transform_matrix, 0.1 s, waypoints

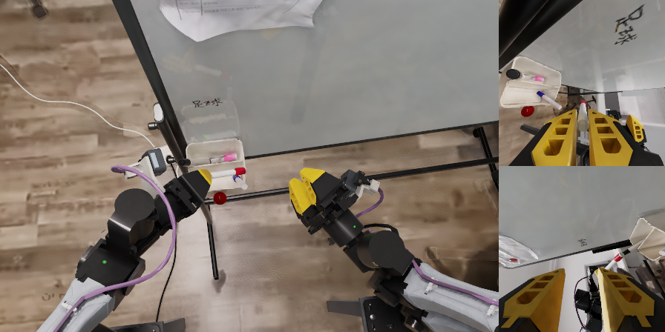R 254 -91 1152, 82 56 10, -10 30 -95, 40. L 287 85 1121, 65 -66 -38, -1 -50 87, 11. Camera 61 23 1914, 29 -3 -96, -11 -99 0
right matrix: 0.560 -0.096 0.823 0.254 -0.771 0.302 0.561 -0.091 -0.302 -0.948 0.095 1.152; gripper: 0.040
left matrix: 0.764 -0.007 0.645 0.287 0.556 -0.500 -0.664 0.085 0.328 0.866 -0.378 1.121; gripper: 0.011

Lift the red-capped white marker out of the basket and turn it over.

right matrix: 0.776 -0.070 0.626 0.251 -0.621 0.088 0.779 -0.078 -0.110 -0.994 0.025 1.144
left matrix: 0.834 -0.010 0.552 0.285 0.543 -0.167 -0.823 0.065 0.101 0.986 -0.134 1.147; gripper: 0.000
